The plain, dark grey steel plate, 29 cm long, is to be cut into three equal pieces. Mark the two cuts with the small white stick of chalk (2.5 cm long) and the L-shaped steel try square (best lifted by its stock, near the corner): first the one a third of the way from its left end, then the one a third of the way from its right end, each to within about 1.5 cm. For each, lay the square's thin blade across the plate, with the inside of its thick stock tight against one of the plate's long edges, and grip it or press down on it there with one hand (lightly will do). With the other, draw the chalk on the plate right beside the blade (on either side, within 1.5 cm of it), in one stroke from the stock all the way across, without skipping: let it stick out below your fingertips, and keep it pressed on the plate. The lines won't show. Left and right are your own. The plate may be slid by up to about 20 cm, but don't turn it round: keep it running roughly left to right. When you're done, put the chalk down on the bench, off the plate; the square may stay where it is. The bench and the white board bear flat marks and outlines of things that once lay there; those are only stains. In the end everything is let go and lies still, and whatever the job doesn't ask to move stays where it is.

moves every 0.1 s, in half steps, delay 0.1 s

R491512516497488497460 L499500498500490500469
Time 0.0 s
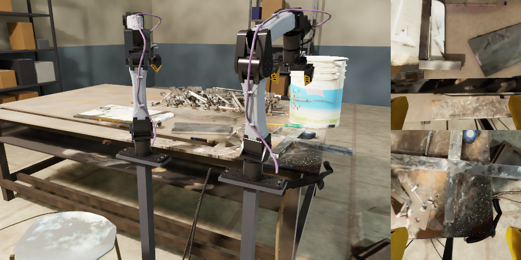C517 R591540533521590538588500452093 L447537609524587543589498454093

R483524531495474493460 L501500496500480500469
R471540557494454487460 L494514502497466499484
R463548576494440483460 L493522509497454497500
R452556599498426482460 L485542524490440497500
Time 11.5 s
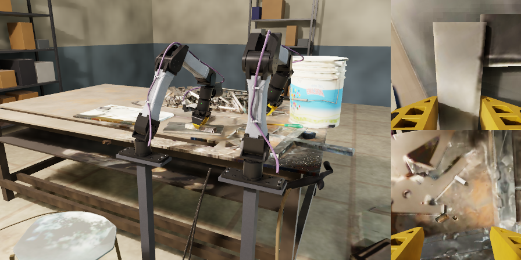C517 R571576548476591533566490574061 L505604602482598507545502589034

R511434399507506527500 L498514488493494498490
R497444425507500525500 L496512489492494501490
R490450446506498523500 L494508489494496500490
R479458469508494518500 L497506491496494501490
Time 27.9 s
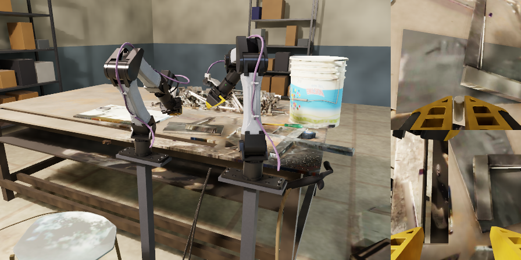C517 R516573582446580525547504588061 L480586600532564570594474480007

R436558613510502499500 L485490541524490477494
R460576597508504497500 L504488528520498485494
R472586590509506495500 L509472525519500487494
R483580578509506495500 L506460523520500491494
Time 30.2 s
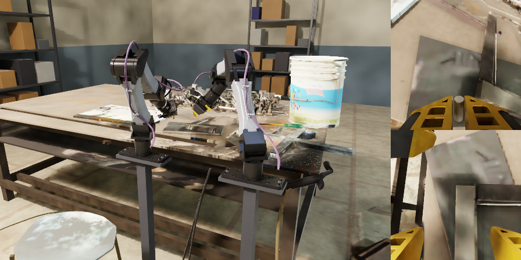C517 R503587600444579524544504590061 L475589604532557576593466486007

R505544521504504492500 L503480509508500499494
R505544521502506493500 L503480509508500499494
R505544521502506493500 L503480509508500499494
R505542521504504492500 L503480509508500499494
R505542521504504492500 L503480509508500499494
R505542521504504492500 L501480508508500499494
R505542521502504493500 L501482508506500498494
R505544521502506493500 L500486506
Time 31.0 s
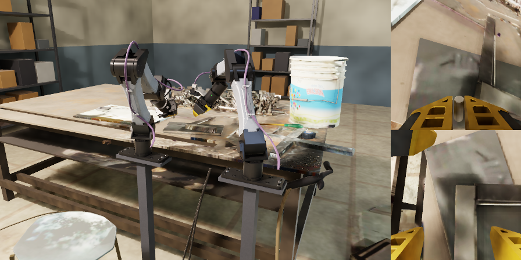C517 R503587600444579525544504590061 L475588605533556577593466485007

R505540520502504495500 L502486506
R503532520505504496500 L502486506
R502530518505504496500 L502486506
R501532516 L502486506
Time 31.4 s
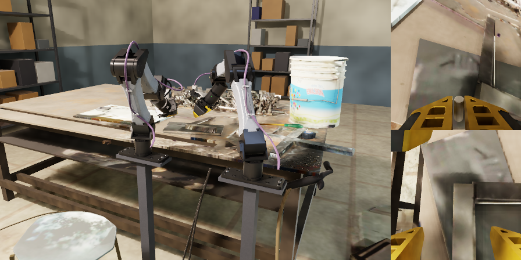C517 R503588600445580525545503589061 L475588605533555577593466485007

R503532514 L502486506
R503530514 L501488504
R501528515 L501490504
R501526515 L501494502
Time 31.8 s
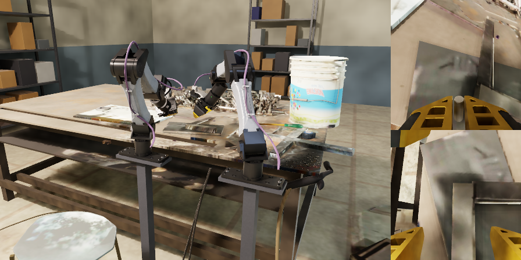C517 R504589600445580525545503589061 L475587605533554577593466485007

R501526515
R501526515
R501526515
R501526516
R500524513
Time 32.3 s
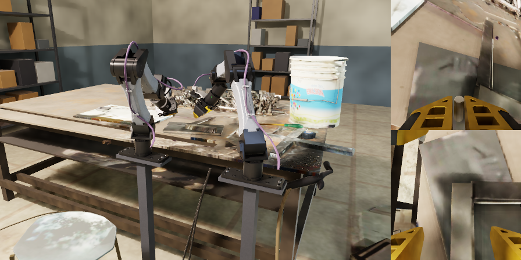C517 R504589601445580526545502589061 L475586605533554577593466485007

R501522508
R500518506
R499516504
R499514504
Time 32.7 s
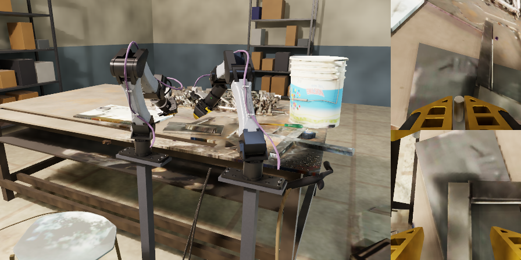C517 R504590602446580527546501589061 L475586606533554578593465485007

R499516504
R496532506
R489546506497502499500
R489564506
R492572507
R497570510
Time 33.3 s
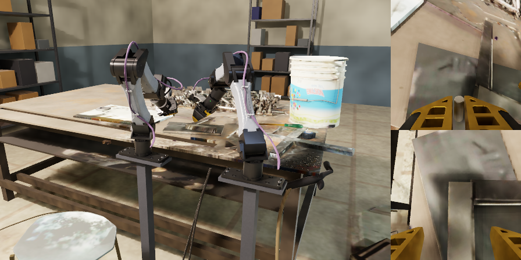C517 R503595602446580526546502589061 L476586605533554577593465485007

R500562513
R498540513
R500524511
R502510512
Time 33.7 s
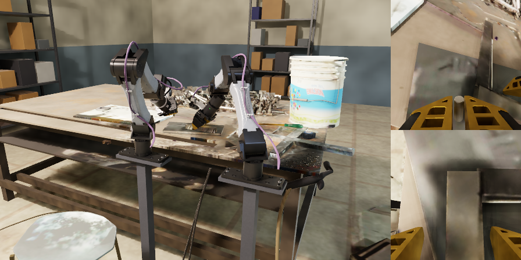C517 R503603602447581525546503589061 L475586606533554577593465485007

R504504511
R505506507
R505506507
R505506507
R505506507
R503506508
R503506508
R502506506
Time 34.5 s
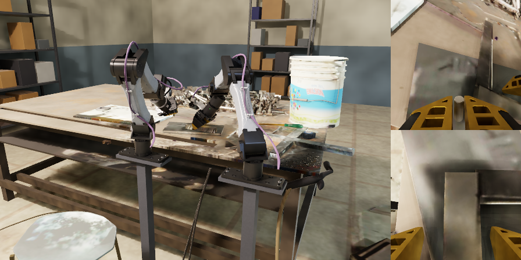C517 R502603602446580526546502589061 L475586606533554577593465485007

R503504508
R503502508
R502502506
R500502506
R500502506
R502502506
R503502508
R502502506
R500502506
R499502504502500499460
R500500500500500500460
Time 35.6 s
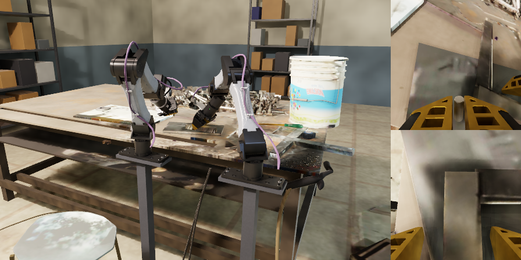C517 R502604602446580526546502589053 L475586606533554577593465485007

R503500501500500500460
R501500497498500501467
R499500498498500501467
R499500498498500501467
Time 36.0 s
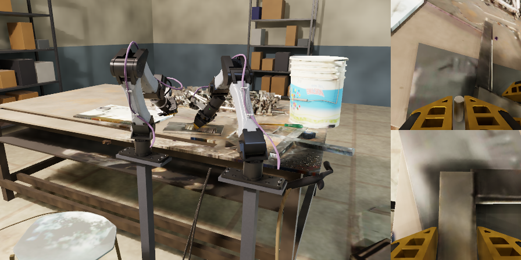C517 R503604602447581526546501589034 L475586606533554577593465485007

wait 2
R492440513520496504490
R481378530542492505490
R470348512558478507490
R460318495571464509490
R455324463572448511490
R453332449572438511490
R455368463567444515490
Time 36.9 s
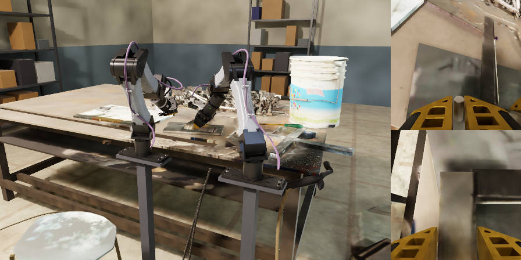C517 R502600595446580526535493593034 L475586606533554577593465485007

R458408477558452516490
R462450500546464516490
R467472516537474515490
R466462531536480517490
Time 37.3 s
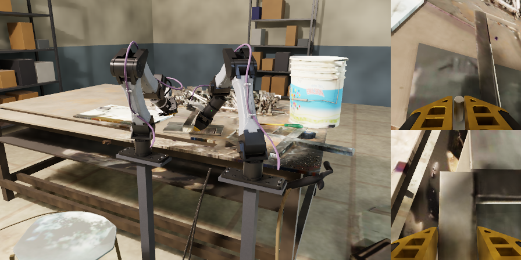C517 R501601586443579522519486597034 L475586606533554577593465485007

R464460538536484519490
R479490512518488511490
R494518483499494503490
R493506486501494502490
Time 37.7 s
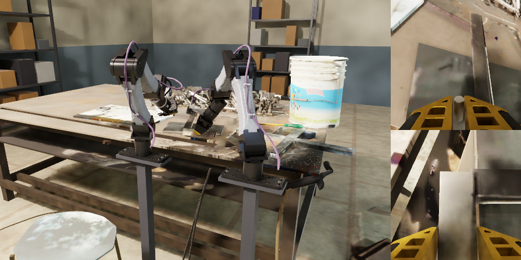C517 R501605585443579522517485597034 L475586606533554577593465485007

R490488497506494504490
R496494495503496501490
R501500496502500499490
R501498496
R501498496
R501498496
R501498496
R501498496
R501498496
R501500496
R501500496
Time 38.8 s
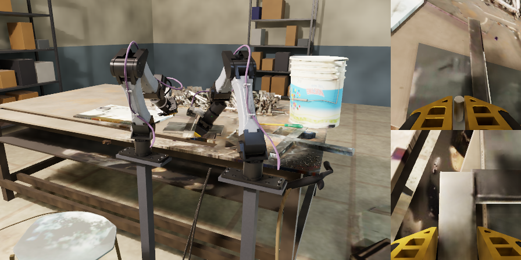C517 R501606585443579522517485597034 L475586606533554577593465485007

R501500496
R501500496
R501500496
R501500496
R501500496
R499466540513500506490 L506508498504498501494
R498432585528500514490 L514514497506498500494
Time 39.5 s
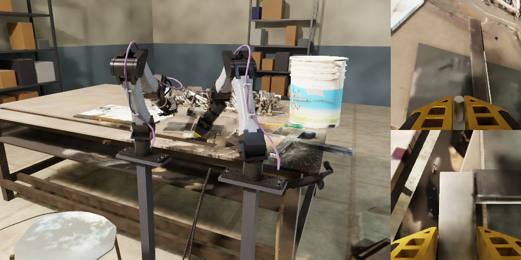C517 R501606585443579523517484597034 L475586606533554578592465485007

R501434593528498514490 L521528493
R499436596529496511490 L519552483
R500438578519496512490 L512566481495496504494
R496440567512494515490 L507564483495494504494
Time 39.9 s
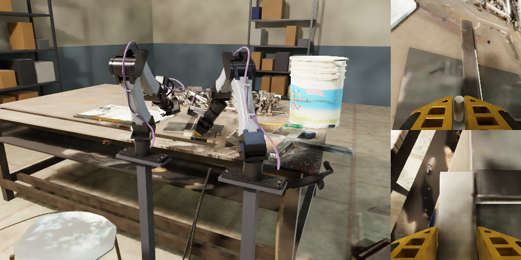C517 R501606589442579522518485597034 L479586605535549580591464481007

R498444562506496511490 L504554488497494503494
R501448557503498508490 L505550490499494503494
R502474537496498499490 L503550490497494503494
R505502515486500496490 L502550489497494503494
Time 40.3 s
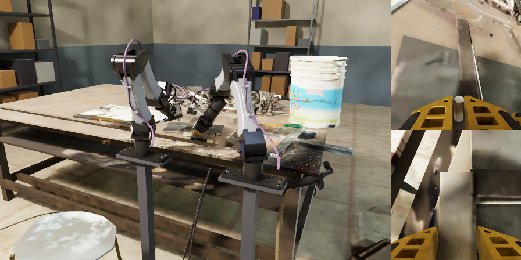C517 R501606589442581514517495598034 L482592605535550579591464482007

R506504513490500497490 L496542489497494503494
R506506511493502498490 L494534487498494505494
R504510505491502499490 L491532486494496506494
R501516497489504500490 L492538482490498508494
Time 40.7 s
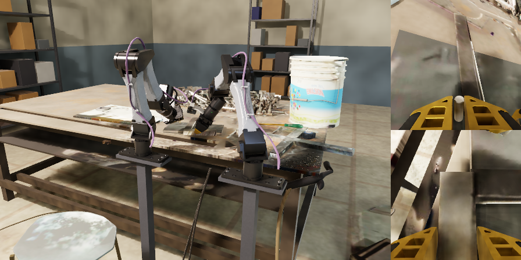C517 R501605590443581512516496599034 L482594605535548580591463482007

R502516499489504500490 L491542480487498506494
R502516499489504500490 L491542480487498506494
R504516499489504500490 L491542480487498506494
R504516499489504500490 L491540480487498506494
R504516499489504500490 L491540480487498506494
R504516501489504500490 L492538482489498506494
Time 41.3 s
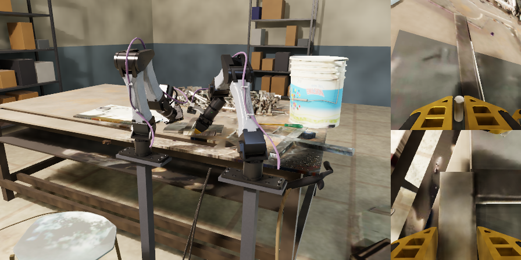C517 R501605590443581512516496599034 L482594605535549580591463483007

R504516499489504500490 L492536482490498508494
R504514499492504501490 L492534482489498506494
R502514499492504501490 L492530484491498505494
R502514499491504499490 L492530484491498505494
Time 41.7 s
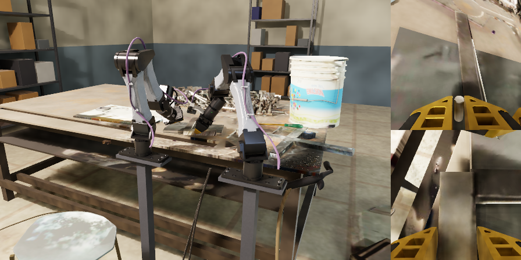C517 R501605590443581512516497599034 L482595604534549580592463483007

R502514499491504499490 L492530484492498507494
R502514499492504501490 L492530484492498507494
R504514499492504501490 L492530484492498507494
R504514499492504501490 L492530484491498505494
R502514499491504499490 L492530484491498505494
R502514499491504499490 L493526486491500505494
R502514499492504501490 L494522489493500505494
R504514499492504501490 L494522489493500505494
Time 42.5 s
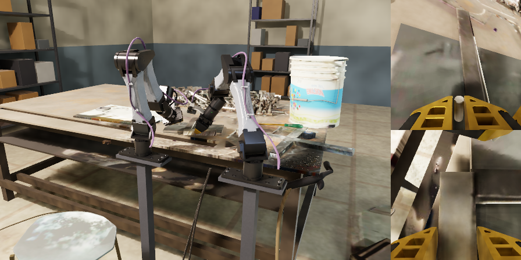C517 R501605590443581512516497599034 L482596604534550579592464484007

R504514499491504499490 L494522489493500505494
R502516499491504499490 L494522489493500505494
R502514499492504501490 L494522489493500505494
R504514499492504501490 L497520491493500505494
R504514499491504499490 L497514492
R502514499491504499490 L497508497
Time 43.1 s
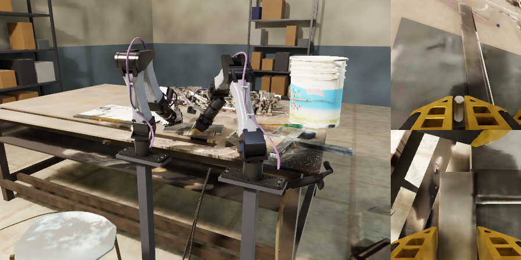C517 R501605590443581512516497599034 L482598603534552578592464484007

R502514499492504501490 L497506499
R504514499492504501490 L497504499
R504514499491504499490 L499504498
R502514499491504499490
R502514499492504501490
R502514499492504501490
R502508499496502499490 L513498506501502502494
R500502500500500500490 L526494514501506502494
L533498516499508503494
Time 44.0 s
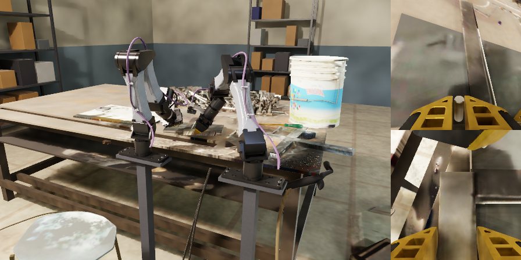C517 R501605590443581512516497599034 L482599602534554577592465485007

L534494520500508500494
L521496523500504500494
L506502523498498501494
L504500528
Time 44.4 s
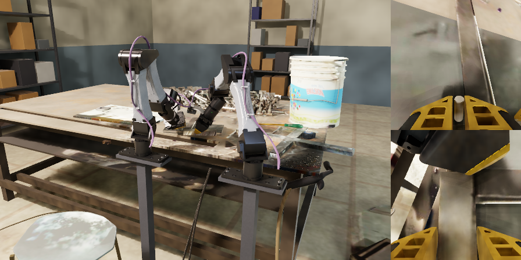C517 R501605590443581512516497599034 L485602602535558574592466483007

L503504527498498501494
L504506530497498503494
L503508533495496504494
L502508535495496504494
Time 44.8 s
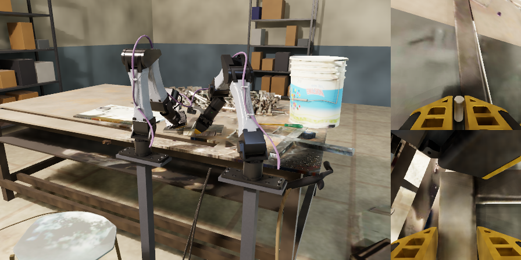C517 R501606590443581512515496599034 L487602606535557574592466483007

L500508536494496502494
L500508536494496502494
L500508538
L500508538
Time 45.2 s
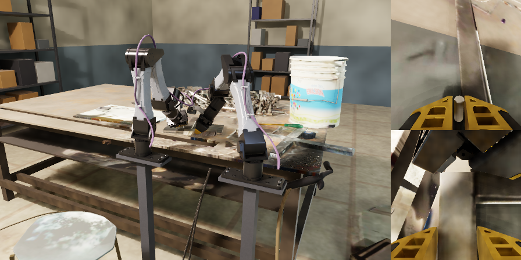C517 R501606590443581512515496599034 L488602611533557575593466485007

L500510538
L502510535496498501494
L502510535
L502510535
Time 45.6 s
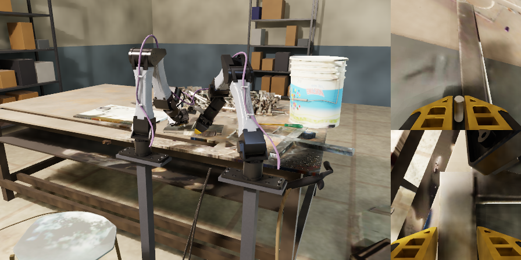C517 R501606590443581512515496599034 L488602617532557575593466486007

L500510538496498501494
L500510538
L500510536
L500512536496498501494
